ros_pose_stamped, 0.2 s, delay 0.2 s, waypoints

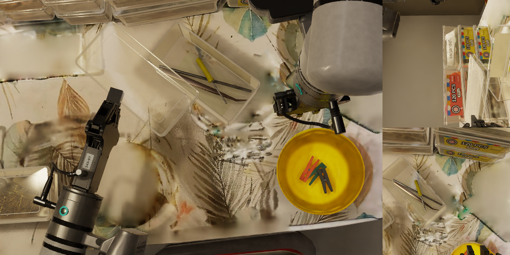R 274 -140 137, 0 -1 -100, 8 -100 0, 17. L 323 112 128, 92 -40 -1, -1 1 -100, 2. Camera 146 -45 856, 16 8 -98, -11 -99 -10
right_pose: {position: {x: 0.2738, y: -0.1402, z: 0.1370}, orientation: {x: 0.999, y: 0.042, z: -0.002, w: 0.003}}
right_gripper: {position: 0.0166}
left_pose: {position: {x: 0.3232, y: 0.1118, z: 0.1276}, orientation: {x: -0.387, y: 0.596, z: -0.587, w: 0.387}}
left_gripper: {position: 0.0018}

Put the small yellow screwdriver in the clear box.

right_pose: {position: {x: 0.2736, y: -0.1404, z: 0.1379}, orientation: {x: 0.999, y: 0.044, z: 0.000, w: 0.001}}
right_gripper: {position: 0.0159}
left_pose: {position: {x: 0.3202, y: 0.0591, z: 0.1154}, orientation: {x: -0.390, y: 0.594, z: -0.588, w: 0.385}}
left_gripper: {position: 0.0000}
